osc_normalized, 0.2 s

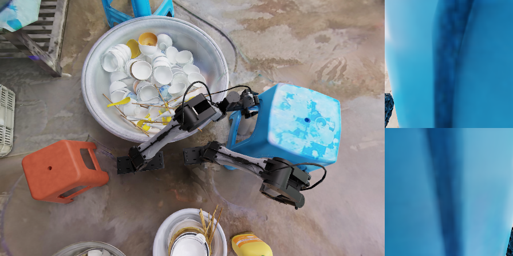R -121 -584 272, 62 -78 -11, -78 -62 5, 94. L 222 -461 287, 4 -100 -9, -99 -3 -10, 94. Camera -105 -18 1129, 27 -10 -96, -14 -99 6

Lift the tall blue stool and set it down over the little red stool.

[0.008, -0.009, -0.007, -0.004, -0.008, -0.002, -0.89, -0.002, -0.006, 0.003, 0.000, 0.000, 0.000, -0.90]
